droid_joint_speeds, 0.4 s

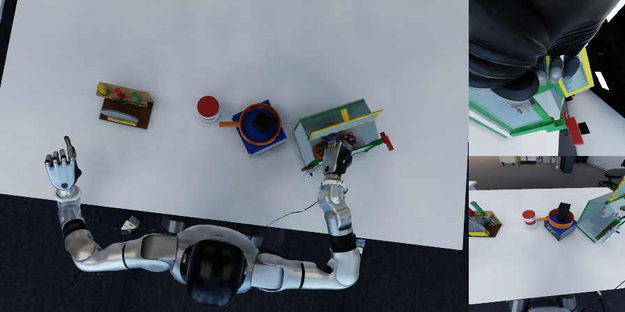R joints -15 -79 6 -19 -71 -19 32, 342 -289 141, 43 -70 -57, -87 -50 -4, 16, tips -10 -82 131, -11 -111 130, 0 -81 80, 14 -82 76, 29 -85 72. L joints 33 70 -2 28 21 -9 78, 217 448 138, 93 27 -26, 28 -5 96, 53, tips -11 60 137, -13 125 133, 0 80 80, 14 84 74, 31 84 74. Camera 85 -33 1461, 14 3 -99, 20 -98 0

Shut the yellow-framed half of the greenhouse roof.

[-0.35, -0.14, -0.17, 0.04, 0.63, -0.05, 0.39, 0.64, -0.003, 0.009, 0.004, -0.002, -0.010, 0.003, 0.000, 0.000, 0.000, 0.000, 0.000, 0.000, 0.000, 0.000, 0.000, 0.00, 0.00, 0.00, 0.00, 0.00, 0.00, 0.00, 0.41, 0.000, 0.000, 0.000, 0.000, 0.000, 0.000, 0.000, 0.000, 0.000, 0.000, 0.000, 0.000, 0.000, 0.000, 0.000]
